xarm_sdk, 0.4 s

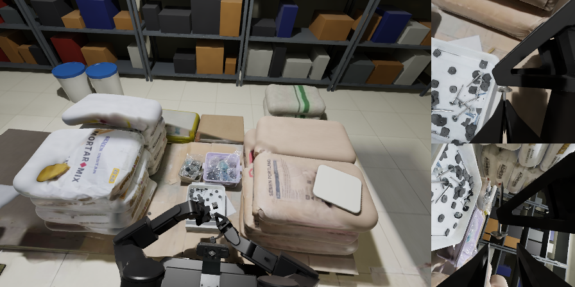R 386 -1 155, 77 63 -10, -10 27 96, 31. L 373 40 149, 17 -51 -84, -95 -33 1, 2. Camera -86 -7 1218, 68 4 -73, 9 -100 3
right.set_servo_cartesian([385.5, -1.1, 155.5, 95.8, 15.8, 130.7])
right.set_gripper_position(261)
left.set_servo_cartesian([373.2, 40.2, 148.6, 179.6, -32.6, -70.7])
left.set_gripper_position(19)

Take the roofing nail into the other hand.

right.set_servo_cartesian([381.4, 6.3, 151.5, 96.0, 15.6, 130.6])
right.set_gripper_position(255)
left.set_servo_cartesian([373.1, 40.2, 148.5, 179.6, -32.6, -70.7])
left.set_gripper_position(0)
